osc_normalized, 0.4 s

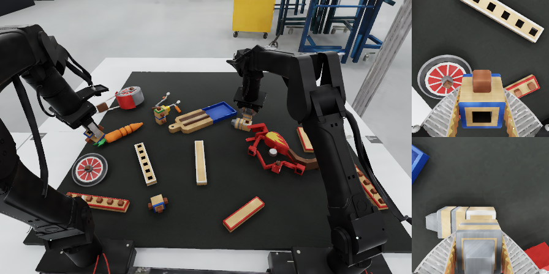R 508 -128 85, 28 -7 -96, -34 -94 -3, 31. L 241 319 203, 22 -14 -97, -56 -83 -1, 31. Camera -195 -3 566, 75 4 -66, 4 -100 -1

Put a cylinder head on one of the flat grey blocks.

[0.034, -0.004, -0.036, -0.009, 0.003, -0.008, 1.00, 0.000, 0.000, 0.000, 0.000, 0.000, 0.000, 1.00]
